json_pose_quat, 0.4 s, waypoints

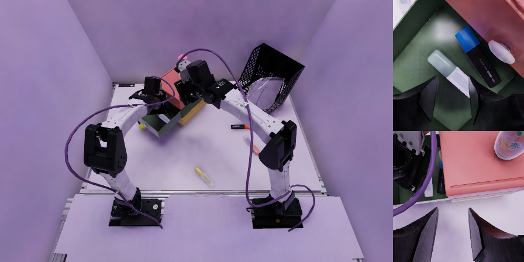R 414 86 271, 62 57 -53, 67 -74 0, 42. L 439 224 134, 63 2 -77, 4 -100 1, 43. Camera -127 20 854, 52 2 -85, 0 -100 -2
{"right": {"position": [0.414, 0.086, 0.271], "rotation": [0.175, -0.817, -0.315, -0.450], "gripper": 0.042}, "left": {"position": [0.439, 0.224, 0.134], "rotation": [0.004, -0.942, -0.021, -0.336], "gripper": 0.043}}

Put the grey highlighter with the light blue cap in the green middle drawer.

{"right": {"rotation": [0.175, -0.817, -0.314, -0.450], "gripper": 0.043}, "left": {"position": [0.429, 0.227, 0.169], "rotation": [0.005, -0.944, -0.014, -0.330], "gripper": 0.042}}
